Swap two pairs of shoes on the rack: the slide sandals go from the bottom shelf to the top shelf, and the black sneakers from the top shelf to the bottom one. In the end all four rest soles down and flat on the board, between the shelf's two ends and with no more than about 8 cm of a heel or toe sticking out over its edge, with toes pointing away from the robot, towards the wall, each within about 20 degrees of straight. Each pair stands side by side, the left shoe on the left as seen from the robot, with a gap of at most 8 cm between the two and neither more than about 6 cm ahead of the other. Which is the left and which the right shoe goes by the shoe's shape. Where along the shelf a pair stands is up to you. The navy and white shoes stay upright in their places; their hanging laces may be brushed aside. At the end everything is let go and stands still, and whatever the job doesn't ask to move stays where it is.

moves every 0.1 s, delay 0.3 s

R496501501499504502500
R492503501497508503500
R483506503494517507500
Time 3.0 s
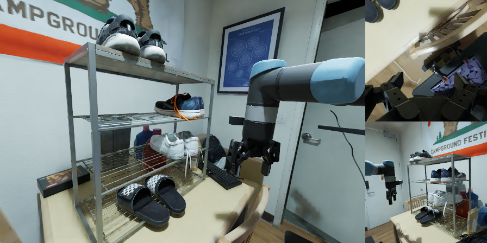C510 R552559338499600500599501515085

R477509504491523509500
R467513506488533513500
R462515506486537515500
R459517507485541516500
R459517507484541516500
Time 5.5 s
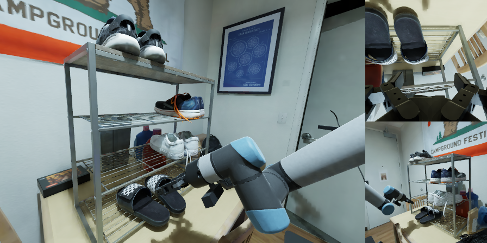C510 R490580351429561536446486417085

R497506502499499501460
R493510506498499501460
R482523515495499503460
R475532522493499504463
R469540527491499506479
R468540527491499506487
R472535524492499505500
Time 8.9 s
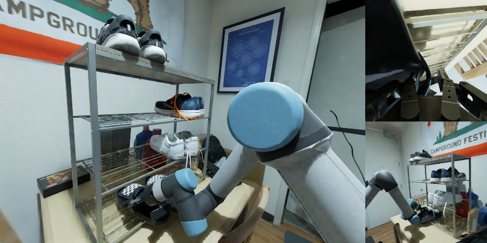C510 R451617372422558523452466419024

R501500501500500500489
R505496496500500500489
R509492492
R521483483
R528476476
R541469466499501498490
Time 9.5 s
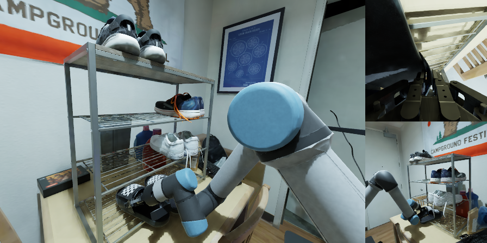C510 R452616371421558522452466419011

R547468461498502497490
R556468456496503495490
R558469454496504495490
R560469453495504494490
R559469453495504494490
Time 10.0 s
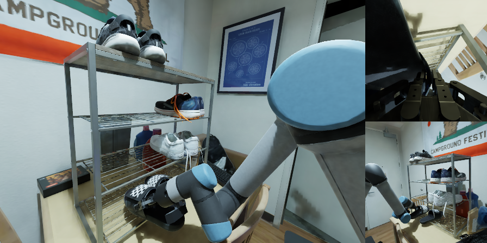C510 R468606358424561522450465421011

R558461458496503495490
R555452463497503496490
R547438478498503498490
R539429489499503499490
R527421504500503500490
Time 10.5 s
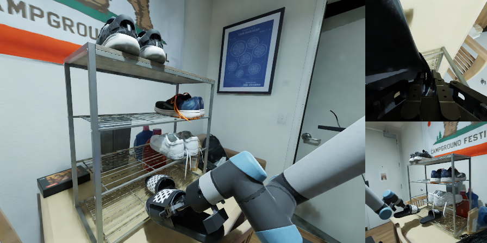C510 R494592337431570521442464427011

R520417512502503501490
R514415518502502502490
R514416518503502502490
R513416517502502502490
R514416517503502502490
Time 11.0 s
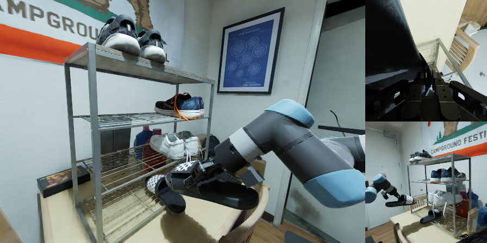C510 R508564334434572522438464430011

R514415518502502503490
R514416518503501502490
R514416517502502502490
R514416517503502502490
R514416517502502502490
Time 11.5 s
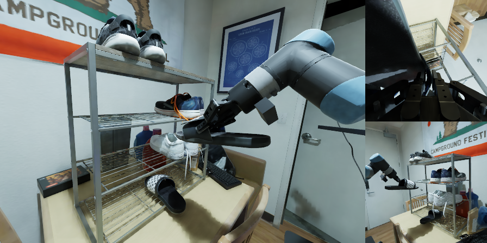C510 R515523343433569527436465431011

R514417518502501502490
R514418517502501502490
R514419518502502502490
R509426520503502502490
R505433523503501503490
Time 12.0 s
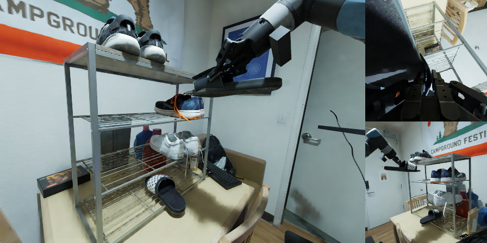C510 R521486351432567530435465432011

R496454526504500503490
R490469528504499503490
R488485521503499502490
R492489514502499502490
R496494505
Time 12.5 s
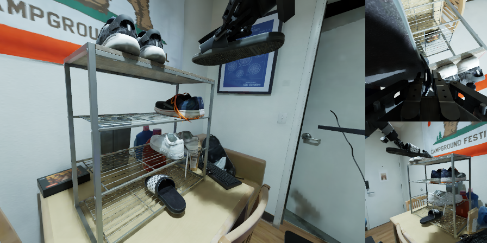C510 R524458362430563534435465432011

R498496502
R499497499
R500498498
R500498498
R500498499
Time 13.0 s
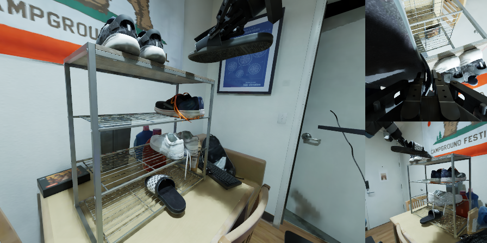C510 R521455367429561535436465431011

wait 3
R495500504
R490501509
R475502523500498501490
R465504534
R453505546501497501490
R450506550501497501490
R447507553501496501490
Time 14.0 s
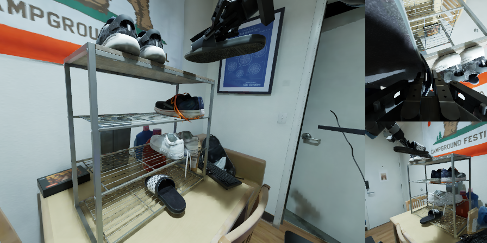C510 R516455372428560534438465430011

R446507553501497501490
R447508552501497501490
R448507550
R455510543
R460511536
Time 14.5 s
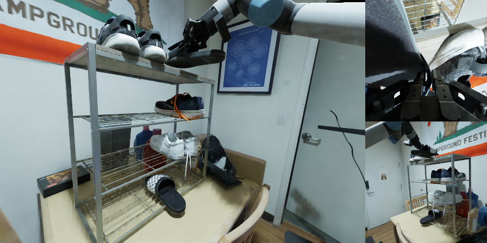C510 R493457395425558532442466426011

R471514525
R477514519
R485513512
R489510509
R495506504
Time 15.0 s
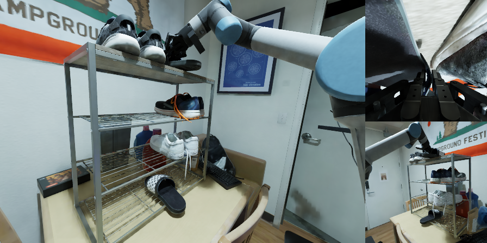C510 R476462412424558531443465425011

R498503502
R499503501
R499502500
R499502500
R499503500
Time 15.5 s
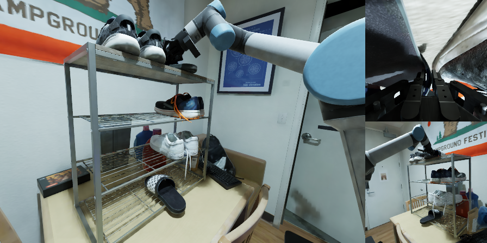C510 R472464414424557531443466425011

R500502501
R500502501
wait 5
R500501500500499500521
R500501500500499500521
R500501500500499500521
R500500500500500500513
hold
hold
hold
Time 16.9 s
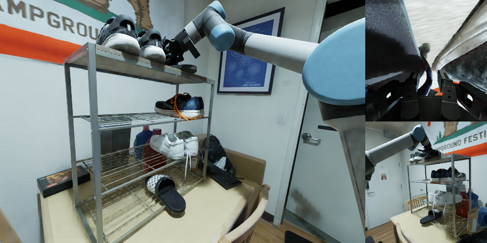C510 R472465414424558530444465425032

hold
R506496498
R511492495
R525483488500501500500
R535475482
R543469474501502499500
R543467468502503499500
R536470454504504498500
R528473443505504497500
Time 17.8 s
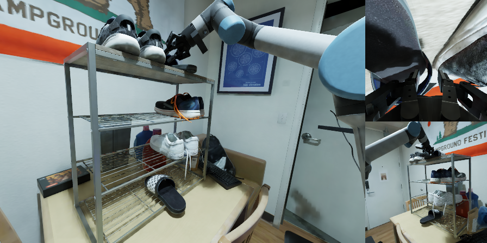C510 R479461411425558531443465426032

R515479433507503495500
R508481429507504495500
R493487428508504495500
R483489429509505494500
R466494434509504494500
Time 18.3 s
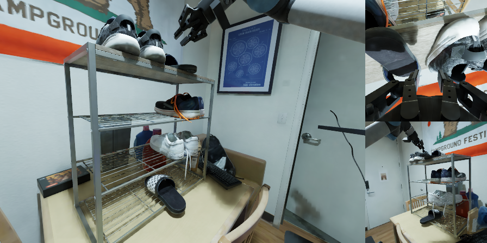C510 R494448388430560539437473427032

R459496439509505494500
R455498447508504495500
R458498451508504495500
R466498461507503496500
R472498467506503497500
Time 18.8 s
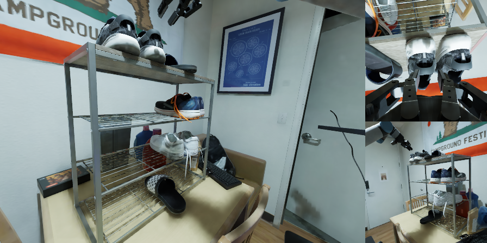C510 R481446359439560551430489429032

R482498479503502498500
R487498485502501499500
R495498494
R498498496
R501497499
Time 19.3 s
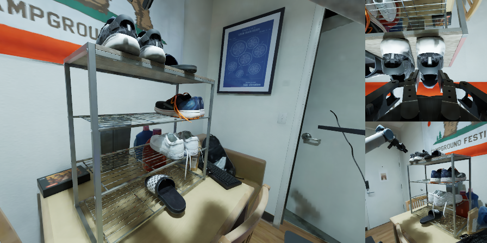C510 R468446344445559559427499432032

R501497499
R501497499
R501497499
R501498499
R501498499
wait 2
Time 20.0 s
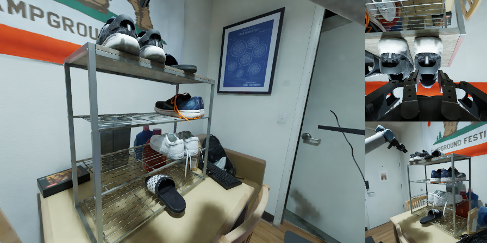C510 R467446343445559559427500432032

hold
hold
R497503503500500500540
R493506507499500499540
R484514517498500498540
R478520525497500497540
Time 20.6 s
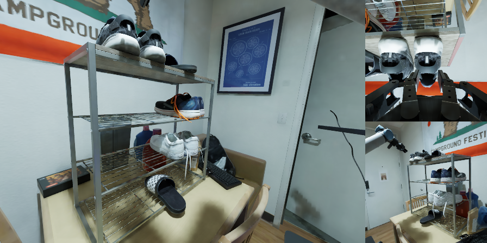C510 R467446343445559559427500432033

R474523530497501497527
R475523529498501498514
R478519525
R481516522
R484513519
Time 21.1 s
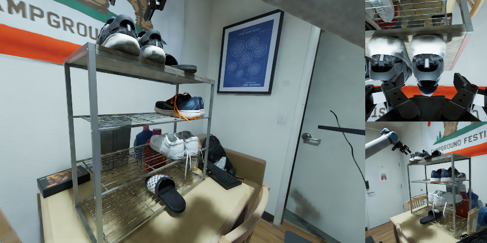C510 R459452351447562558426500432084

R485513518
R488510514
R490508512
R495505507
R497503505
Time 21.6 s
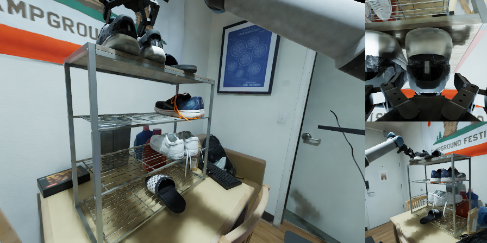C510 R452458360447562558426500433085

R499502502
R499502502
R499503502
R499502502
R499501502
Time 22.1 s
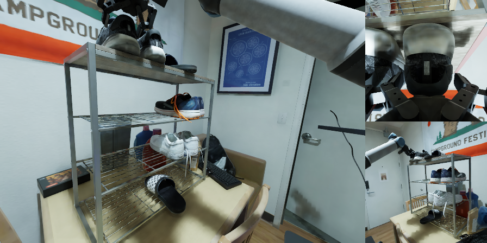C510 R450459362447562558426500433085

R499501501
hold
R500501500500500499460
R500501500500500500460
R500501500500500500460
R499501500500500500460
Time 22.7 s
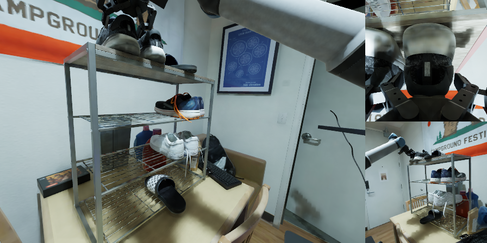C510 R450460362447563558426500433085

R499501500499500499460
R499501500499500499460
hold
R501495497
R503489495
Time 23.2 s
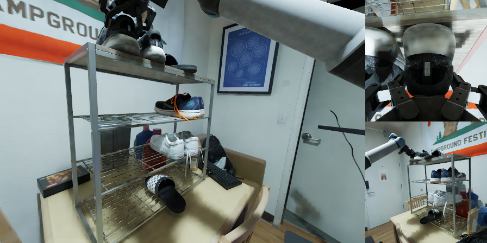C510 R450459362448563558426500433070

R514483482500499500490
R524480471499499499490
R539482454498498499490
R548484446498498498490
R555487440498497498490
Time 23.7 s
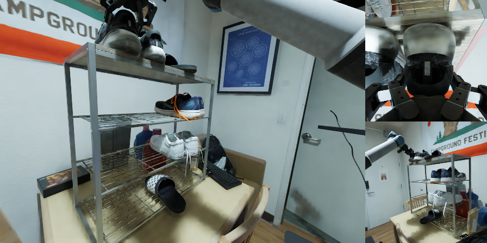C510 R451457360448564557426500433070

R555486440498497498490
R554488440497497498490
R554488440497497498490
R555490440497497498490
R556492441498497498490
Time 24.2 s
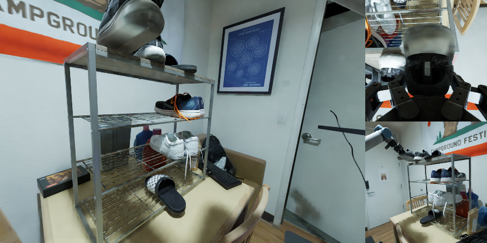C510 R473452335448568552429500429070

R552512448497498497490
R549530455497498497490
R534555475497498497490
R522566490498498497490
R510575504498499497490
